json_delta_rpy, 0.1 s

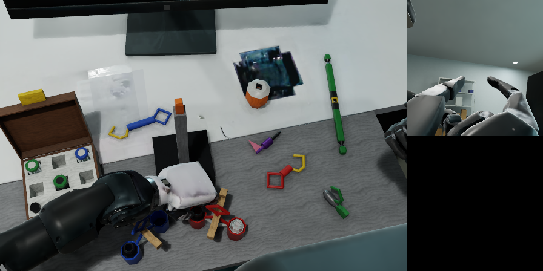R 354 -261 352, 15 72 67, 97 -25 5, 29, tips 3 88 173, 5 140 185, -7 91 119, -27 92 121, -46 95 119. L 378 35 59, -19 -3 -98, 25 -97 -2, 17, tips 14 107 163, 16 149 169, 22 103 108, 41 105 108, 58 110 104. Camera 107 80 868, 47 -10 -88, -20 -98 0

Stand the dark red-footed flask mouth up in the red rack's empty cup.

{"right": {"grip": 0.36}, "left": {"position": {"x": -0.2, "y": 0.4, "z": -1.5}, "grip": 0.36, "thumb": {"thumb_x": 0.0, "thumb_y": -2.4, "thumb_z": 0.6}, "index": {"index_x": 0.0, "index_y": 4.5, "index_z": 0.6}}}
